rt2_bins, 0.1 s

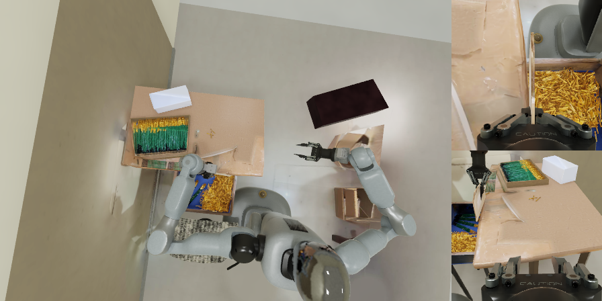R 451 -31 176, 6 81 -59, 100 -7 0, 48. L 262 387 47, -11 -31 -95, -99 2 11, 3. Camera 291 323 1321, 9 1 -100, 15 -99 0

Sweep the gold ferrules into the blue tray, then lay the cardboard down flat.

0 128 128 128 128 128 128 133 120 129 130 129 119 129 255
